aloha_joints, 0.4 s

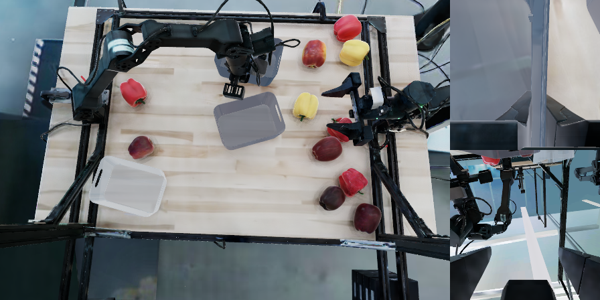R joints 16 1 2 4 12 5, -34 -224 218, -8 99 9, -99 -9 10, 80. L joints 14 132 109 -57 -1 28, 123 -14 61, 6 -18 -98, -97 21 -10, 3. Camera -309 25 959, 21 1 -98, 3 -100 0
[0.247, 2.304, 1.903, -0.990, -0.020, 0.483, 0.04, 0.285, 0.012, 0.026, 0.065, 0.218, 0.080, 1.00]

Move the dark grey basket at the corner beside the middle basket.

[0.245, 2.328, 1.890, -0.950, -0.021, 0.476, 0.00, 0.285, 0.012, 0.026, 0.065, 0.218, 0.080, 1.00]
